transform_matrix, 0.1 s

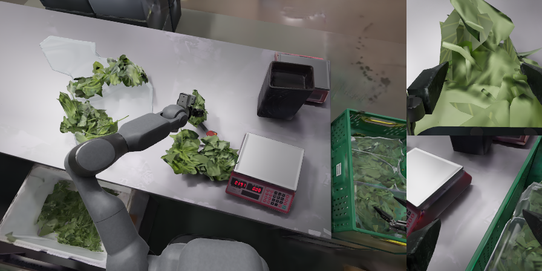R 300 -577 288, 70 39 -59, 48 -88 -2, 88. L 715 155 119, 65 -15 -74, -23 -97 0, 78. Camera 103 37 1076, 43 5 -90, 12 -99 0
right matrix: 0.531 0.476 0.701 0.300 0.267 -0.879 0.395 -0.577 0.804 -0.023 -0.594 0.288; gripper: 0.088
left matrix: 0.720 -0.232 0.654 0.715 -0.174 -0.973 -0.153 0.155 0.672 -0.003 -0.741 0.119; gripper: 0.078

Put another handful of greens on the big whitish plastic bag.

left matrix: 0.724 -0.217 0.655 0.723 -0.161 -0.976 -0.145 0.190 0.671 0.000 -0.742 0.119; gripper: 0.071
